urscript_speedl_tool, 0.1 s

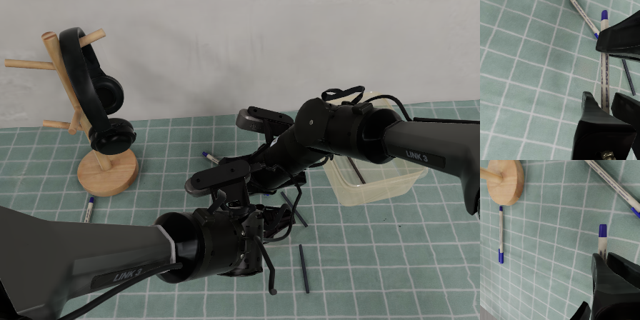R -18 554 353, -52 84 14, 85 50 15, 8. L -12 556 287, 3 86 51, 97 -15 19, 25. Camera 641, -3 80 60, 100 4 0

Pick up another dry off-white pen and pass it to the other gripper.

speedl(in_tool([0.000, 0.000, 0.000, 0.00, 0.00, 0.00]), a=5) # right
rq_move(255) # right
speedl(in_tool([0.000, 0.000, 0.000, 0.00, 0.00, 0.00]), a=5) # left
rq_move(194) # left
